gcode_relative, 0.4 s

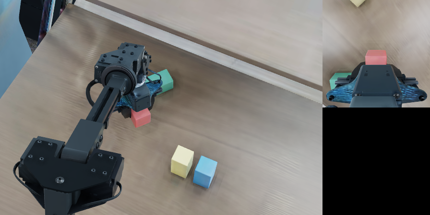R 362 86 60, -2 -1 -100, -79 61 1, 30. Camera 10 -139 851, 41 21 -89, 45 -90 0

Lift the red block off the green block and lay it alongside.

G91 G1 X-14.1 Y1.9 Z-19.6 A0.0 B-0.2 C8.5 S0.0
